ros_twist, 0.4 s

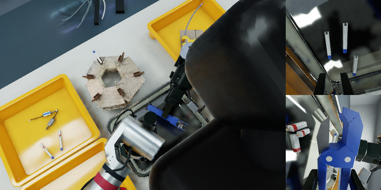R 221 -38 54, -41 84 -35, -16 32 94, 45. L 169 121 49, -3 4 -100, -37 -93 -3, 19. Camera 89 156 891, 28 -19 -94, -57 -82 0

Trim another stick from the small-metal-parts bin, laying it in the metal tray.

right_twist: {linear: {x: 0.000, y: 0.000, z: 0.000}, angular: {x: 0.00, y: 0.00, z: 0.00}}
right_gripper: {position: 0.043}
left_twist: {linear: {x: 0.183, y: 0.138, z: 0.137}, angular: {x: 0.06, y: 0.04, z: -0.05}}
left_gripper: {position: 0.020}
